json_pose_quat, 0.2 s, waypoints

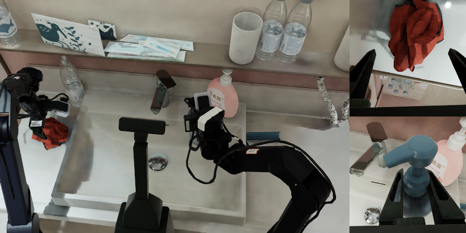R 361 -113 265, 92 23 -31, 25 -97 4, 29. L 365 402 88, 15 0 -99, -98 -14 -15, 100. Camera -261 -121 1092, 57 7 -82, 12 -99 -1
{"right": {"position": [0.361, -0.113, 0.265], "rotation": [0.060, -0.800, -0.113, -0.586], "gripper": 0.029}, "left": {"position": [0.365, 0.402, 0.088], "rotation": [0.047, -0.752, 0.655, -0.057], "gripper": 0.100}}

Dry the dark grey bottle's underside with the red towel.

{"right": {"position": [0.362, -0.115, 0.280], "rotation": [0.072, -0.790, -0.098, -0.601], "gripper": 0.000}, "left": {"position": [0.364, 0.402, 0.057], "rotation": [0.027, -0.754, 0.656, -0.032], "gripper": 0.101}}
